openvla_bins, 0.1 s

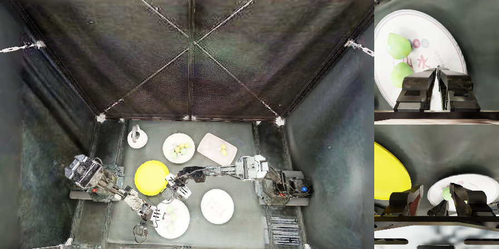R -72 372 1141, -33 68 65, 74 61 -27, 50. L -137 498 1132, 41 60 69, -87 3 49, 0. Camera 1252, 0 -45 -89

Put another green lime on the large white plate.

128 118 132 136 129 127 245 128 128 128 128 128 128 0
